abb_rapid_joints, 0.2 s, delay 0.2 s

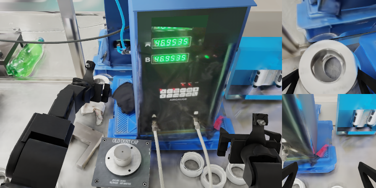R joints -2 5 -2 -121 -5 -1 54, 436 -225 172, 93 0 -37, 0 -100 -1, 99. L joints 56 -9 -19 18 17 -17 -20, 731 216 35, 77 -20 -60, -25 -97 0, 91. Camera 11 21 762, 69 3 -72, 3 -100 -1
T_ROB_R: MoveAbsJ [-1.6,4.7,-1.9,-120.6,-5.5,-1.2,53.9], vmax, fine, tool0;
T_ROB_R: g_MoveTo 99.0;
T_ROB_L: MoveAbsJ [56.3,-8.5,-19.0,18.2,16.5,-16.6,-19.5], vmax, fine, tool0;
T_ROB_L: g_MoveTo 91.1;

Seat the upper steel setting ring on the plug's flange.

T_ROB_L: MoveAbsJ [56.7,-8.5,-19.0,18.2,16.5,-16.6,-19.7], vmax, fine, tool0;
T_ROB_L: g_MoveTo 50.0;
